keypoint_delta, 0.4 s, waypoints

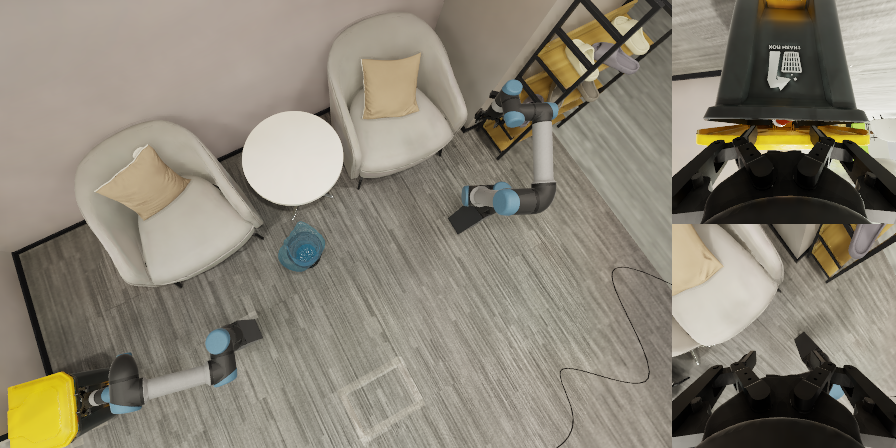R 774 1594 943, 0 100 -3, 97 -1 -25, 85. L -1381 2019 -469, -88 41 -26, 28 0 -96, 81. Camera 1869, 0 97 25, 100 0 0

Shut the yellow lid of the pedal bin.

L515524505499503504502503495
